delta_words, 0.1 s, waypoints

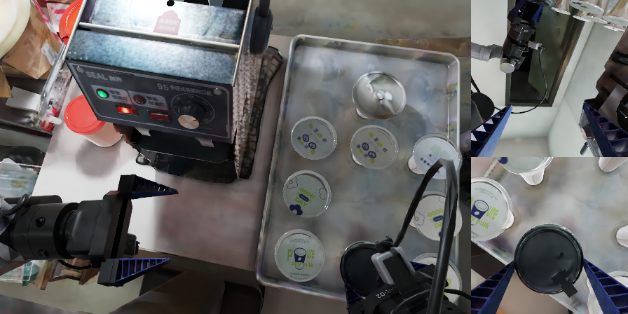R 220 615 -66, -18 90 39, 90 -1 43, 96. L -123 470 17, 100 -8 3, -1 28 96, 103. Camera 710, -5 97 25, 100 5 0

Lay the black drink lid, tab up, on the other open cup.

R left 1 down 4 away 1 tipaway 0 close 7 L right 0 tipaway 0 open 1
